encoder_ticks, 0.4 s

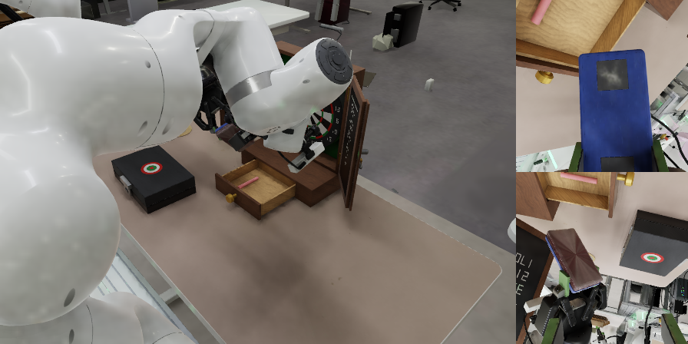R joints 8 -31 12 -142 58 124 72, 402 -114 286, 13 71 -69, -96 -7 -26, 72. L joints 21 -8 -45 -128 -67 126 -21, 463 36 202, 0 -76 -65, 64 -50 58, 51. Camera -81 -697 720, 54 61 -58, 75 -66 0
2137,1699,2186,437,2710,3463,2868,72,2290,1956,1531,589,1288,3480,1815,51

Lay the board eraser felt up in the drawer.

2146,1741,2218,461,2728,3502,2874,72,2304,1886,1558,524,1117,3386,1763,11
